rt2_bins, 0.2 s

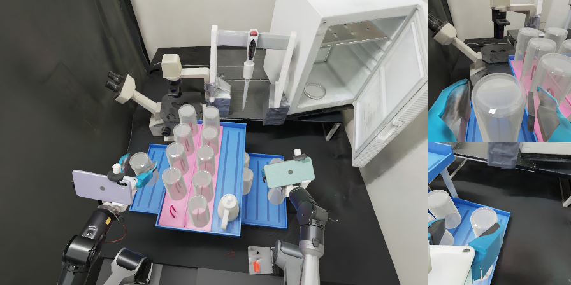R 289 -271 166, 80 0 -60, 8 -99 10, 94. L 274 213 309, 92 -25 -29, -26 -97 2, 57. Camera -124 -20 993, 56 -1 -83, -4 -100 -1

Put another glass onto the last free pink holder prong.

0 128 128 128 128 128 128 49 93 119 152 129 124 103 217
